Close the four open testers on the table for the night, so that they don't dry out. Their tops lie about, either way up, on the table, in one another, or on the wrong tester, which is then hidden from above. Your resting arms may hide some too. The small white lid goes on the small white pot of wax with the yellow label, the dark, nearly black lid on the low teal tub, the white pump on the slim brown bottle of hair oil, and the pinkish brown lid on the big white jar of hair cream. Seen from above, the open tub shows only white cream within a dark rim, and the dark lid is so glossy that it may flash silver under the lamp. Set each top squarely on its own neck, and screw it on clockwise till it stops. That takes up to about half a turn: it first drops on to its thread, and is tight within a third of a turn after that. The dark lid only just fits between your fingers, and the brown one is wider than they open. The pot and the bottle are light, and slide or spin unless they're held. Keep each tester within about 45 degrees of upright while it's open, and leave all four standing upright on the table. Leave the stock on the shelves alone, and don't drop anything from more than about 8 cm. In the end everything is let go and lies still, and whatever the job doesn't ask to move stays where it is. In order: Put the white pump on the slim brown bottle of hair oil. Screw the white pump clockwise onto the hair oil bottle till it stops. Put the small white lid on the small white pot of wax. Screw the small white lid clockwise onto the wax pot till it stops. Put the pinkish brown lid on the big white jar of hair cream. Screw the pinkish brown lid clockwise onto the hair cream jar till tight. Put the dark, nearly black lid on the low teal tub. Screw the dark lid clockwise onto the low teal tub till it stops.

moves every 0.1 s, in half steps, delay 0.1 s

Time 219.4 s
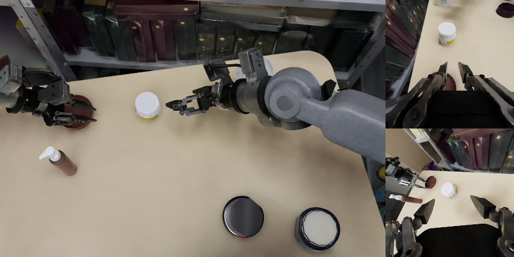C569 R492703346427564525564548560087e622638279 L439718342565575510514500401028e382613259

R518498505494494508500e509470502 L466500491497500509500
R514494504496496507500e506462505 L473500493498498509500
R515494500495494506500 L466504491500498513500
R514494504495496506500 L469502488498498509500
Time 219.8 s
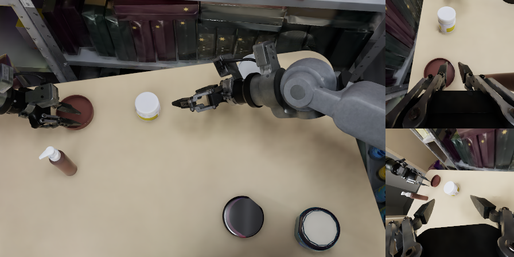C569 R494702346423561519558555560087e624634279 L433718341559580509515500401028e381613256

R511496501495496506500 L478502490498498507500
R508498500495496506500e500468506 L481502493500498506500
R509498502e498460509 L486500494499500504500
R509500503499498502500 L488500493499500504500
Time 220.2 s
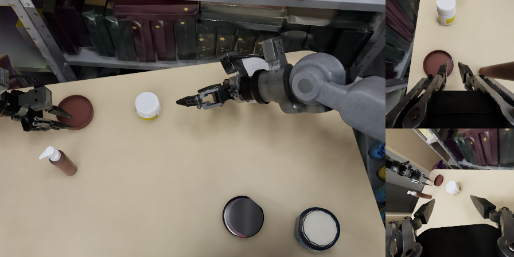C569 R497701346420558515554559560087e624631279 L428719339555583509516500401028e380613252

R499496498497496505500 L486502494499498504500
R502498499e496478507 L486502494499498504500
R501500498499498502500e494472508 L488502495
L495498497
